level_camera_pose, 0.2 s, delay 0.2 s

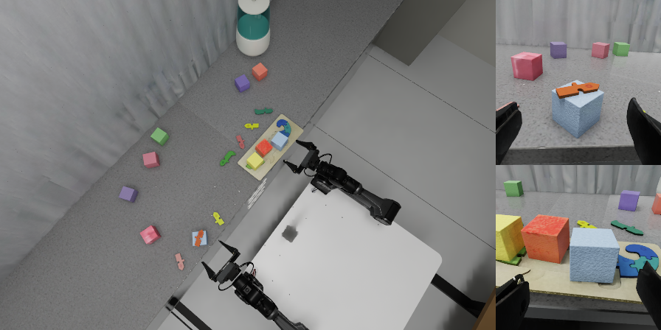R 197 1314 436, -80 20 57, 57 -6 82, 98. L -137 1288 -4, -74 8 66, 67 1 75, 98. Camera 1365, 0 96 27, 100 0 0
R549828359420520557557494582098 L466822249426508566567501575098

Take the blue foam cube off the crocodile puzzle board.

R549826360424535555557494582078 L465821249427524564568512573044
